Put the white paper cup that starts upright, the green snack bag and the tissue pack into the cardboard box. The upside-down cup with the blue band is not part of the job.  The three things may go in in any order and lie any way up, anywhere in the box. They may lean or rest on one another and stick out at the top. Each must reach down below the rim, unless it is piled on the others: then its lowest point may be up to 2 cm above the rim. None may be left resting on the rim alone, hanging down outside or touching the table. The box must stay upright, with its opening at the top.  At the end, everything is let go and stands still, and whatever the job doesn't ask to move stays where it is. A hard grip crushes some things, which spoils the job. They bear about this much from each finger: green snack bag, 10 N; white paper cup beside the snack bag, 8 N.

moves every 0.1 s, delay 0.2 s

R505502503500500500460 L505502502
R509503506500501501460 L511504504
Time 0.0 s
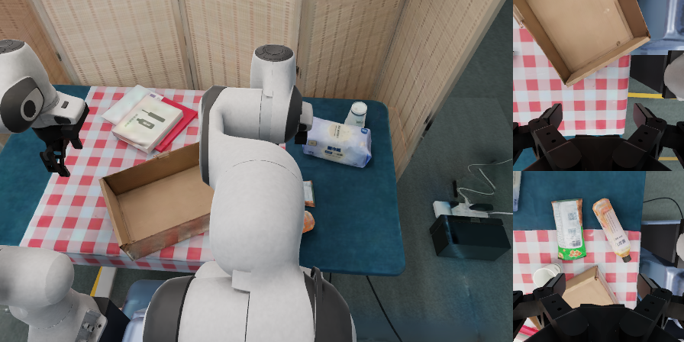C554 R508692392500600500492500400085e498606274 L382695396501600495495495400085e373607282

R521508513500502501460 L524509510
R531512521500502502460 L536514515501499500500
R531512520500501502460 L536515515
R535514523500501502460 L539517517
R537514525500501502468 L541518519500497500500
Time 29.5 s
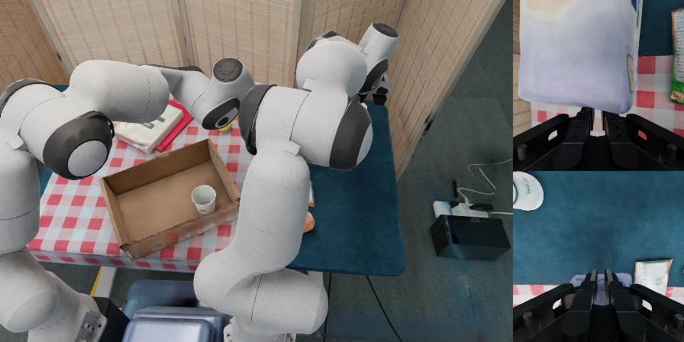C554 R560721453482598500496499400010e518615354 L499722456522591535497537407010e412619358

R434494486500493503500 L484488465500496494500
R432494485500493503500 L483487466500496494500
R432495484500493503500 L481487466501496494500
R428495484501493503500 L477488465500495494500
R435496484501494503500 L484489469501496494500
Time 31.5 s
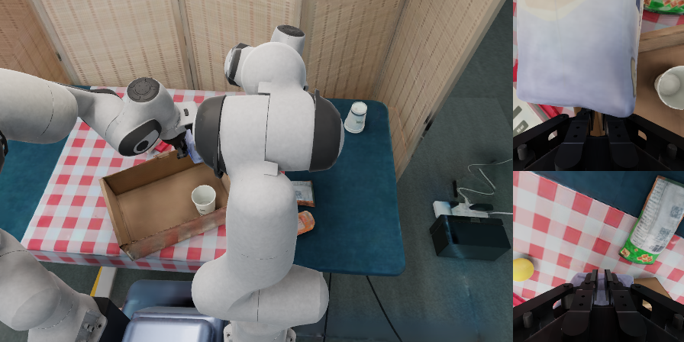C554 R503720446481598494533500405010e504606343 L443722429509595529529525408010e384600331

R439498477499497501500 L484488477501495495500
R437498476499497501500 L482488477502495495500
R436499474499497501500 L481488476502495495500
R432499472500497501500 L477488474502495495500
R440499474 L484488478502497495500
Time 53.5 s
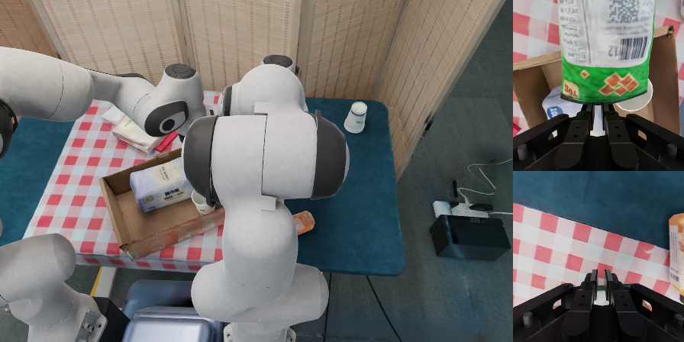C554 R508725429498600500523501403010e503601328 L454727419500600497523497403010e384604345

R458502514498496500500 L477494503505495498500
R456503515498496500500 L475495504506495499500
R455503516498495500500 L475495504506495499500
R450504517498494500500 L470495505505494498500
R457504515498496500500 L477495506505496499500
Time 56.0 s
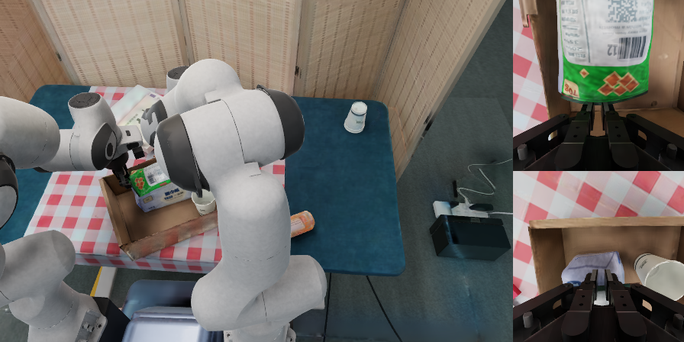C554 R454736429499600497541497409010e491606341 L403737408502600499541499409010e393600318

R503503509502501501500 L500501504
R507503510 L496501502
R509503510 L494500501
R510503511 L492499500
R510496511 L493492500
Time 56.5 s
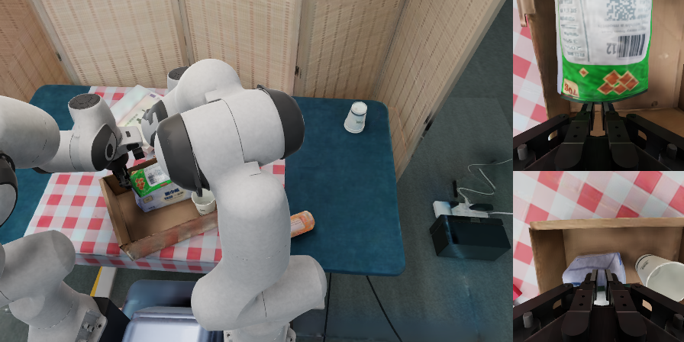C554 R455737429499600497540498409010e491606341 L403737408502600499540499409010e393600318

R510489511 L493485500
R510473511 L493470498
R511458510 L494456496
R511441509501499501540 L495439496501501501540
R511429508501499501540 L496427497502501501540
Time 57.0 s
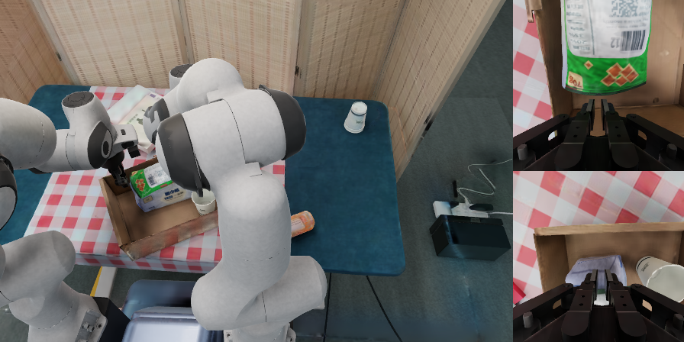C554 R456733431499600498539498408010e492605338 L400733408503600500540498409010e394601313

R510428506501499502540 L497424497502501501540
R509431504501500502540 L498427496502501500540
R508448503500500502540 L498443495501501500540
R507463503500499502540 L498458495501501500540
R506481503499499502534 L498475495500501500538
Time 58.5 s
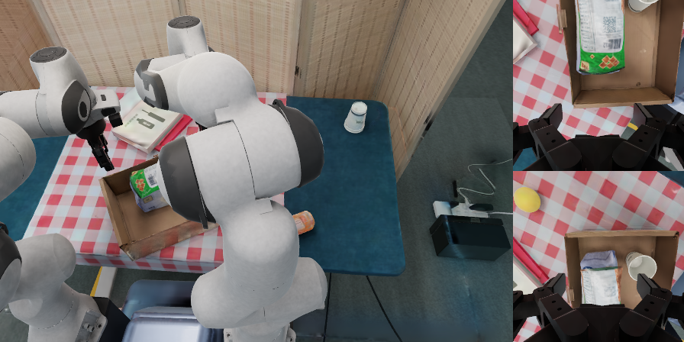C554 R460703433498600499540500408085e495601325 L399703407503600501540500408085e399606292

R498502501
R498501500
hold
hold
hold
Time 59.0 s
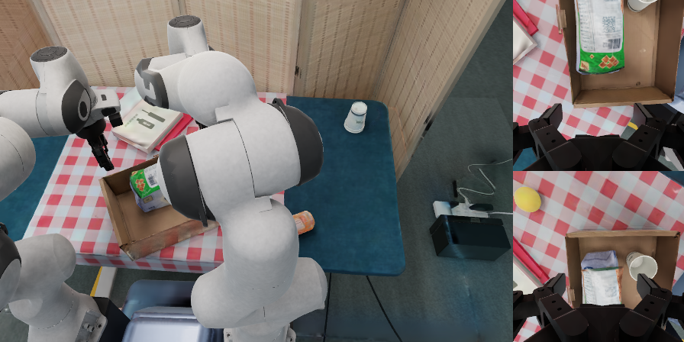C554 R460704433497600499540500408085e495601326 L399703407502600501539500408085e399606291

hold
hold
hold
hold
hold
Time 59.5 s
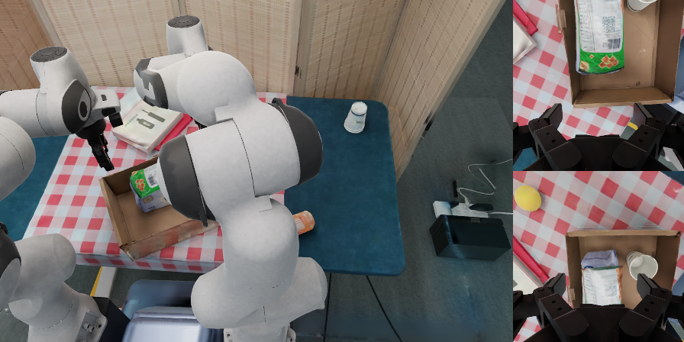C554 R459704433497600499541500409085e495601326 L399703407503600501539499408085e399606292

hold
hold
hold
hold
hold
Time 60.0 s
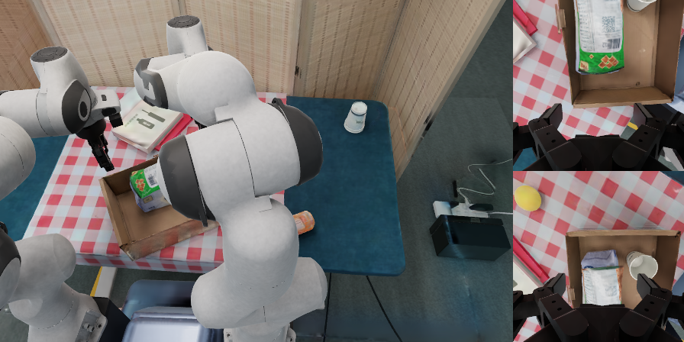C554 R459704433497600499541500409085e495601326 L399704407503600500539499408085e399606292

hold
hold
hold
hold
hold
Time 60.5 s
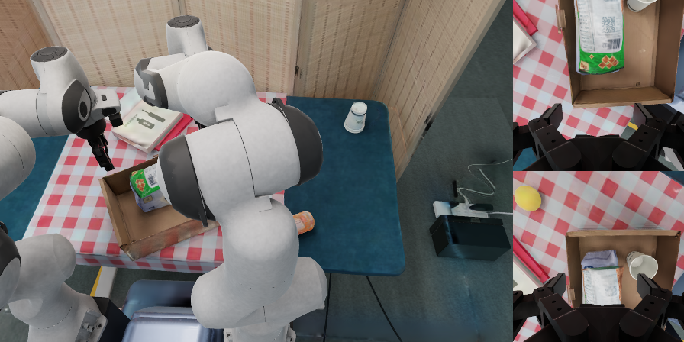C554 R459704433497600499541500409085e495601326 L399703407503600500539499408085e399606292

done
